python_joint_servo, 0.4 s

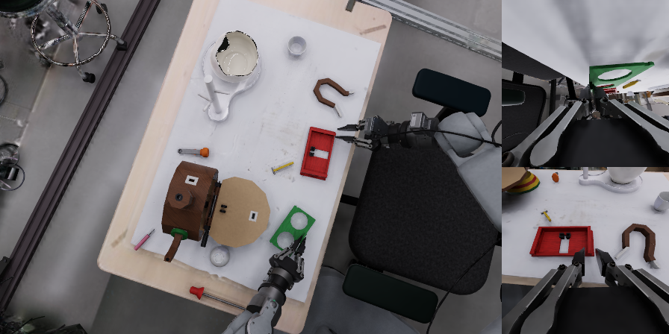R joints 67 -34 -109 80 39 -6 -54, 344 -570 40, 67 32 -66, 43 -90 0, 23. L joints -7 -78 85 -106 111 -15 16, 251 -277 39, 4 -82 -57, 100 4 0, 5. Camera 399 -233 1037, 8 -11 -99, -78 -62 1
right.servo_j([1.171, -0.598, -1.899, 1.404, 0.675, -0.100, -0.940])
right.gripper.move(0.023)
left.servo_j([-0.120, -1.354, 1.485, -1.846, 1.941, -0.258, 0.274])
left.gripper.move(0.005)

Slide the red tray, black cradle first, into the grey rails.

right.servo_j([1.172, -0.598, -1.902, 1.403, 0.675, -0.099, -0.940])
right.gripper.move(0.022)
left.servo_j([-0.098, -1.351, 1.471, -1.836, 1.970, -0.282, 0.261])
left.gripper.move(0.000)
